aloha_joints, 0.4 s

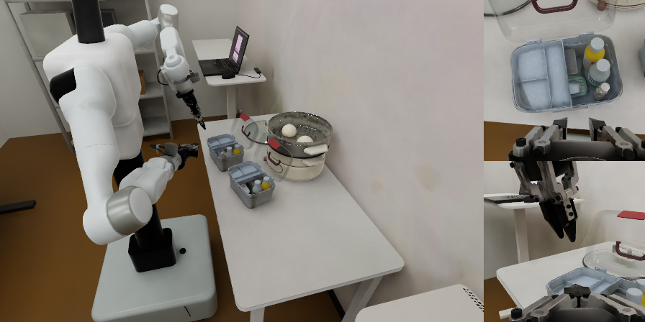R joints -42 33 -58 121 28 12 20, 281 82 184, 50 84 -21, 86 -51 0, 0. L joints -43 -37 91 -139 -152 -6 -74, 312 152 229, 32 3 -95, 10 -100 0, 27. Camera 268 -931 822, 16 79 -59, 98 -20 0
[-0.755, -0.646, 1.594, -2.427, -2.647, -0.100, -1.285, 0.30, -0.725, 0.585, -1.010, 2.115, 0.490, 0.203, 0.349, 0.00]

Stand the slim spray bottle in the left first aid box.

[-0.756, -0.646, 1.594, -2.428, -2.647, -0.100, -1.284, 0.29, -0.724, 0.586, -1.008, 2.114, 0.490, 0.209, 0.347, 0.00]
